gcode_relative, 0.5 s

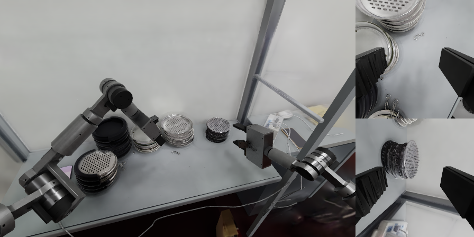R 796 -257 131, 88 35 -33, 31 12 94, 72. L 754 96 158, 28 -32 -90, -75 -66 0, 72. Base. Camera 252 2 643, 79 0 -62, 0 -100 0

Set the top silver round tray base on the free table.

M100 (base) 17.4 16.5 -1.0
